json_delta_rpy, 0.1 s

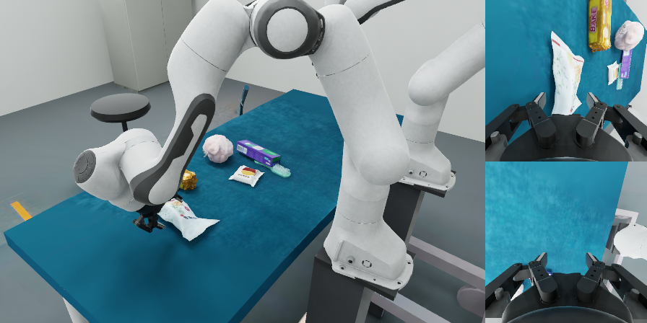R 332 -228 293, -1 -2 -100, -99 -12 1, 73. L 437 487 73, 3 -62 -78, -7 -78 62, 76. Camera -198 980 712, 52 -68 -52, -79 -61 0

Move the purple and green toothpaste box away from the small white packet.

{"right": {"position": {"x": 5.2, "y": 8.4, "z": -7.2}, "rotation": {"roll": 0.0, "pitch": 0.0, "yaw": 2.6}}, "left": {"position": {"x": -0.5, "y": 5.9, "z": 8.3}}}
